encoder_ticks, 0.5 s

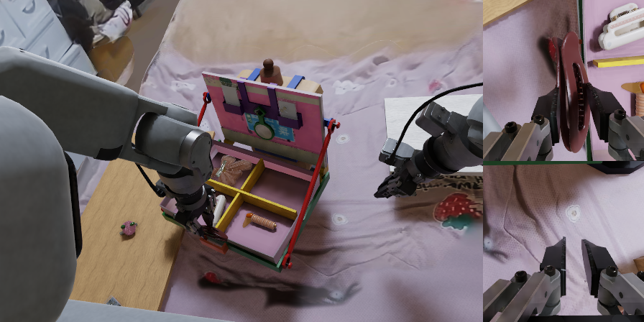R joints -108 -37 45 95 74 -6 -41, 480 -249 186, 17 48 -86, 94 -35 0, 17. L joints 101 80 -65 -117 110 -32 -37, 353 99 213, 3 10 -99, 93 -36 -1, 23. Camera 1 -193 860, 61 29 -74, 19 -96 -22
821,1632,2562,3131,2892,1985,1583,17,3195,2958,1306,713,3296,1689,1626,23

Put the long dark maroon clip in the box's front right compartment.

821,1632,2562,3131,2892,1985,1583,18,3246,3015,1241,823,3264,1669,1585,0
